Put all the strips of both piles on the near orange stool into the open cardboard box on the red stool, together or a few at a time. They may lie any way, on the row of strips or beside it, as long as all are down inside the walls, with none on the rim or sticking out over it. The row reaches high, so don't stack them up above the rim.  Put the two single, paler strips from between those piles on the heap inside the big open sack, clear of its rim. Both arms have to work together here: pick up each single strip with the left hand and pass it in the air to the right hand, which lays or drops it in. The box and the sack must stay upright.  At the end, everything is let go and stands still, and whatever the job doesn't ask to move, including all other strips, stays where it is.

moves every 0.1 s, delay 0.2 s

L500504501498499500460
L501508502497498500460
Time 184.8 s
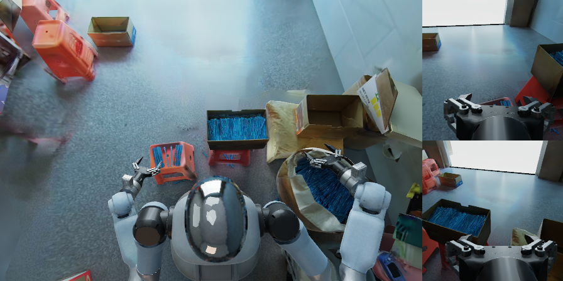C572 R613737318469557576592499539104e607710176 L418778314522558578597497475104e433741171

L502517506494496500460e482497502
L503525507491494500460e457487501
L507532507488493500460
L507536506486493500470
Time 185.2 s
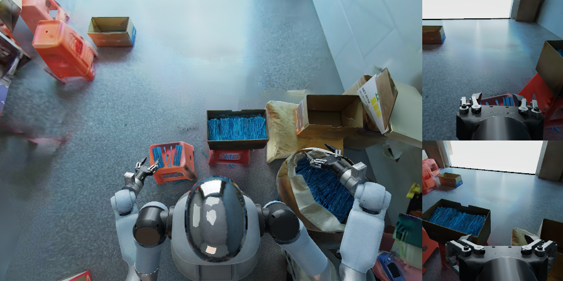C572 R613737318469557576592499539104e607710176 L418784316517564575598495482054e423738174

L508540504484494501484e404465537
L507541504484493501494e424481549
L507538506486493501500
L505536509487493500500
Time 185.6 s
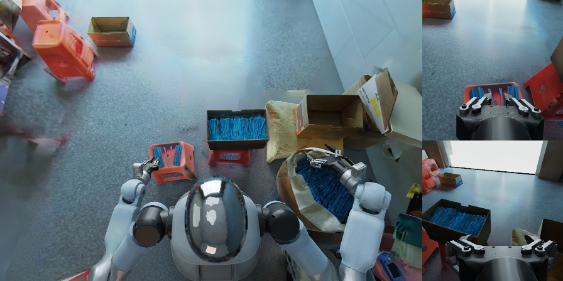C572 R613737318469557576592499539104e607710176 L419799319507578562600494496024e394729186

L504535510488493500500e473514554
L502534511488492501500e481517554
L503535510487492501500
L503534512487492501500
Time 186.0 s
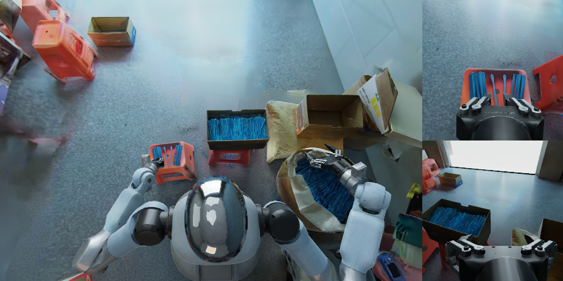C572 R613737318469557576592499539104e607710176 L421813321500589546599495509024e382734206

L502520509493495500500e494509534
L501517509495496500500e495505528
L500521505493496501500
L502522506493495500500
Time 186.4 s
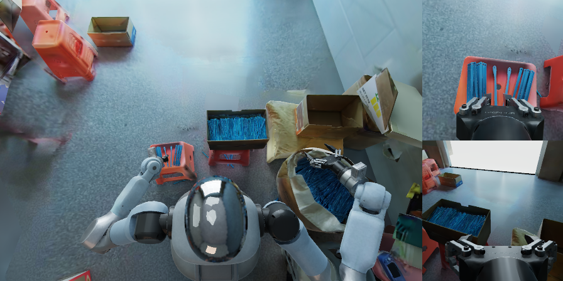C572 R613737318469557576592499539104e607710176 L422823324496594534598498518024e381741221

L502513504496497500500e497501520
L500510503498498500500e489491519
L497511502
L500512501498500500500
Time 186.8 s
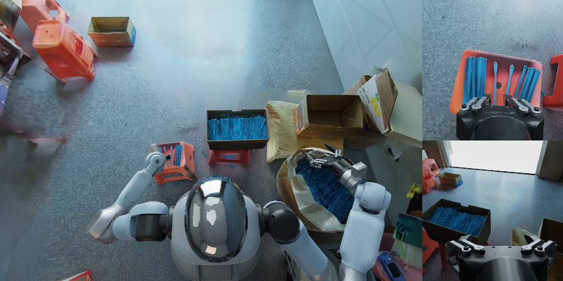C572 R613737318469557576592499539104e607710176 L423829326494596528597499523024e382744228

L499510501e493494513
L501508501499499500500e489489515
L498506500
L500506500
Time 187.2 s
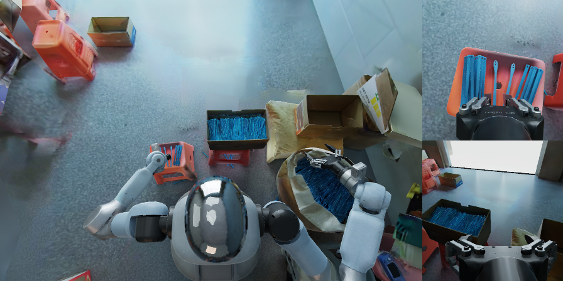C572 R613737318469557576592499539104e607710176 L423833326494596526597500524024e380742233

L499506501499499500500e493492512
L500506501e492490515
L498503502
hold
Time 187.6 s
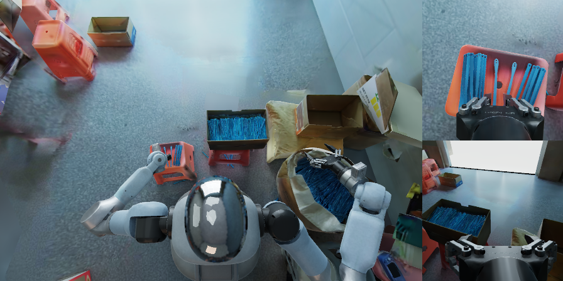C572 R613737318469557576592499539104e607710176 L423836326493597525597500525024e378739236

hold
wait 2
R497501502500498499500e503498502
R488502508499494496500e512494509
R475505515498488491500e523488519
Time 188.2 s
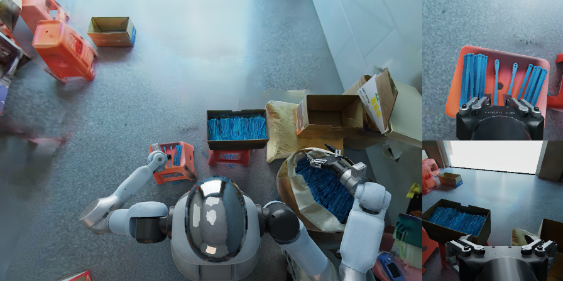C572 R613737318468557576592499539104e609709177 L423836327493597525597500525024e377738238

R461508521498482488500e532482529
R449512523498477486500e538477539
R439516521498473484500e540474549
R430519516499470483500e538473557
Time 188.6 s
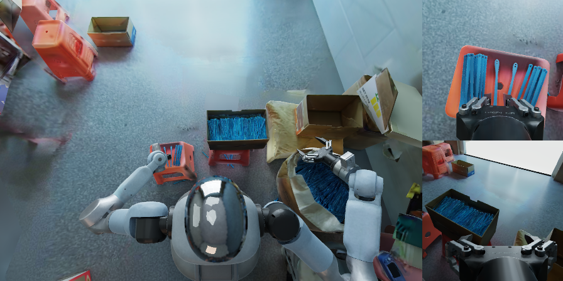C572 R599740327462565566579487559104e620703188 L423836327493597525597500525024e377738238

R424521509500468484500e534474563
R421524501500467485500e529476568
R422525493500467487500e522479570
R427523485501469490500e514483567
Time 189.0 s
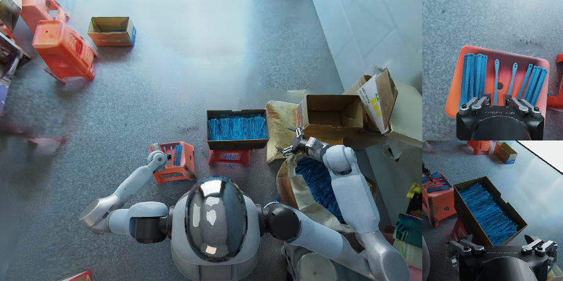C572 R570748332454576546541472587104e634693211 L423836327493597525597500525024e377738238

R436521481501472492500e508487560
R446518479501476494500e503490552
R460514481501482496500e500494540
R476508487500489498500e499497523
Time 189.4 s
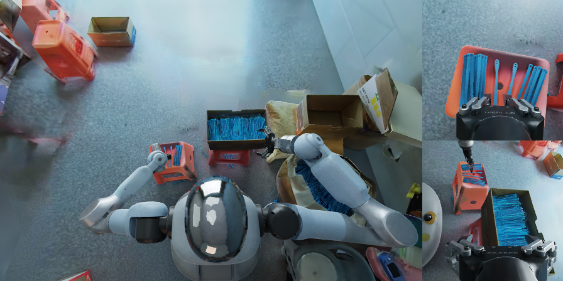C572 R543757327449582528501468595104e640687234 L423836327493597525597500525024e377738238

R490503494500495499500e500499510
R498501499
hold
hold
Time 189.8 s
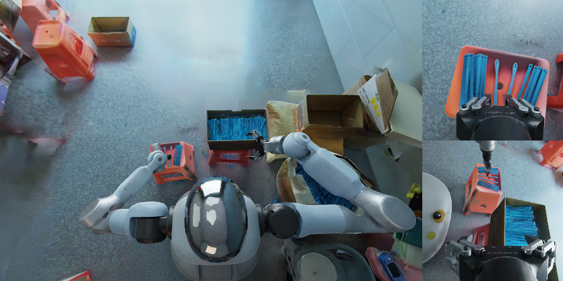C572 R537759324448582523491468594104e640686242 L423836327493597525597500525024e377738238

hold
R500500500500500500460 L500501498
R500500500500500500460 L500501496
R500500500500500500460 L500502495499501500500e493490505
R500500500500500500467 L501501497e492489508
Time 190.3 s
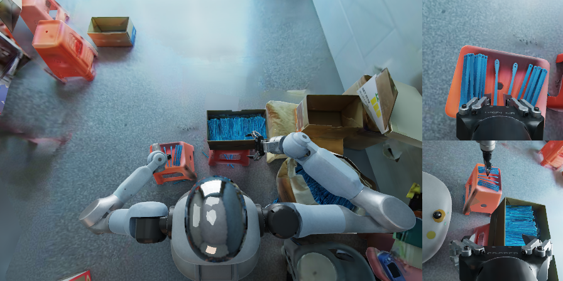C572 R537759324448583523491468594076e640686242 L423836326493597525597500525024e376737238

R500500500500500500478 L500500498
R500500500500500500488 L501501496
L501501495
L501501497e495492504
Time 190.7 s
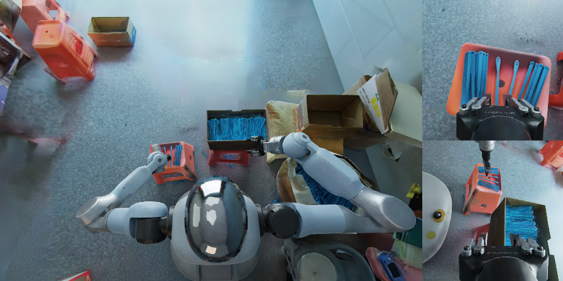C572 R537759324448583523491468594043e640686242 L423837325494597524597500525024e374734240

L501502499e495492506
L501503500
L500505500
L500504500
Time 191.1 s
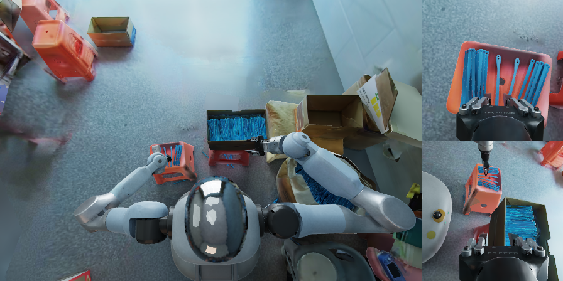C572 R537759324448583523491468594042e640686242 L423838324494597524597500524024e373733241

L501503500
L502503500
L502503500e498496506
L502503500e497496506
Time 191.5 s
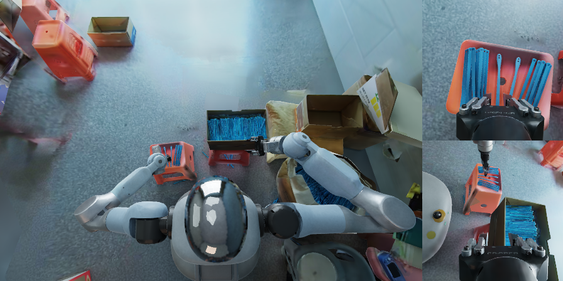C572 R537759324448583523491468594042e640686242 L423839324494597524597500524024e373733242

L500503500
L499503500
L500503500
L501503500
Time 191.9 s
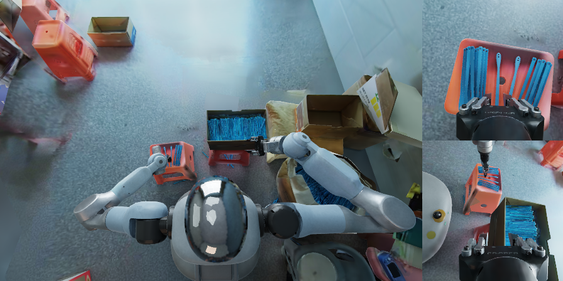C572 R537759324448583523491468594042e640686242 L423840324494597524597500524024e373732243

L502503500
L502503500
L502504500e499498505
L502505500e499498505
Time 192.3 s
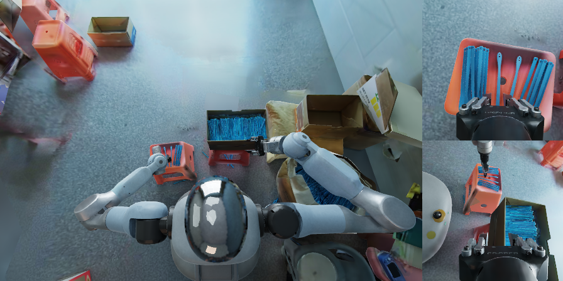C572 R537759324448583523491468594042e640686242 L422841324493597524597501524024e373732243

L500506499
L500500500
L500500500500500500500
hold
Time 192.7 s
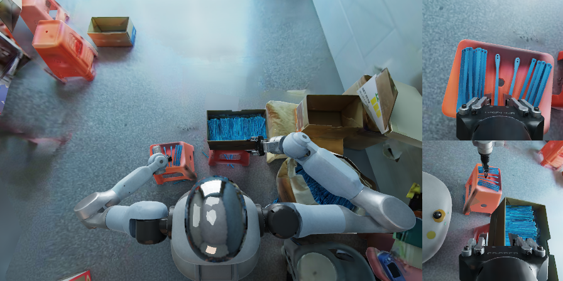C572 R537759324448583523491468594042e640686242 L423841325494597525597500524024e373732244

hold
hold
hold
L500501499500500500476
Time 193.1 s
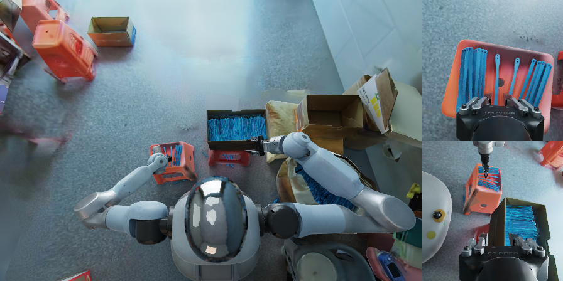C572 R537759324448583523491468594042e640686242 L423841325494597525597500524024e373732244

L500501499500500500476
L500500500500500500485
L500500500500500500495
L500500500500500500495
